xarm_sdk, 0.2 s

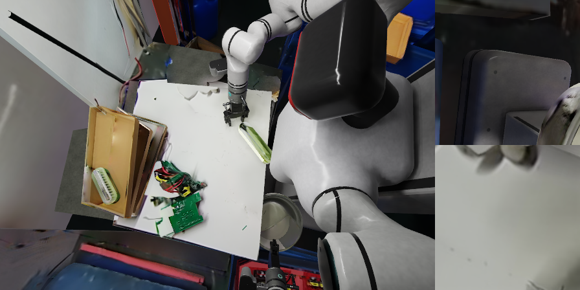R 190 -108 25, -10 16 -98, -85 -53 0, 45. L -41 285 -75, -7 -48 -87, 14 -87 47, 6. Camera 181 205 747, 7 -27 -96, -97 -25 0
right.set_servo_cartesian([190.4, -107.9, 24.5, -179.9, 10.9, -58.3])
right.set_gripper_position(594)
left.set_servo_cartesian([-41.3, 285.3, -75.3, 151.5, 7.5, 4.9])
left.set_gripper_position(81)

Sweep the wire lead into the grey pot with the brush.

right.set_servo_cartesian([193.3, -106.9, 25.6, -179.8, 11.0, -58.4])
right.set_gripper_position(571)
left.set_servo_cartesian([-94.5, 315.9, -68.7, 151.6, 8.8, 6.3])
left.set_gripper_position(0)
